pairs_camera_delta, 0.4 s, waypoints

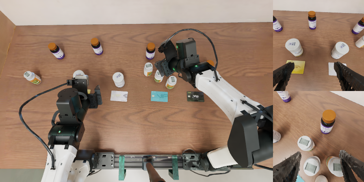R 120 -138 733, -40 -29 87, 82 -54 19, 68. L -198 -11 658, 2 -58 82, 100 0 -2, 70. Camera 788, -2 -33 -94

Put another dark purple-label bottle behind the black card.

R: position x=-39 y=-87 z=+25 rotation rx=+0.4 ry=+4.8 rz=+10.9 grip=+2 | L: position x=+0 y=+0 z=+0 rotation rx=-0.1 ry=+0.0 rz=+0.0 grip=+1
